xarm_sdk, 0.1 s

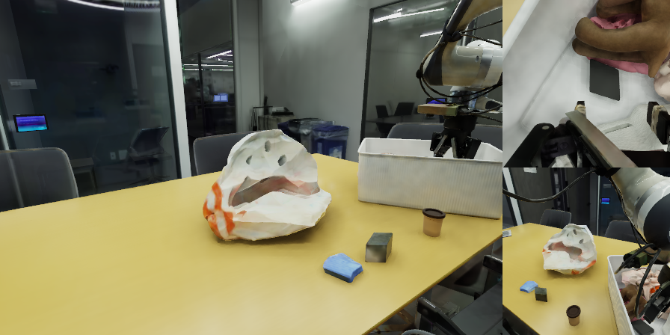R 459 -332 110, 4 15 -99, 95 -30 0, 59. Camera 2 537 343, 86 -43 -26, -45 -89 -3
arm.set_servo_cartesian([459.4, -332.1, 110.1, -179.8, -8.9, 72.6])
arm.set_gripper_position(596)

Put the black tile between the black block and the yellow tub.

arm.set_servo_cartesian([459.0, -330.5, 108.9, -179.8, -8.9, 72.6])
arm.set_gripper_position(595)
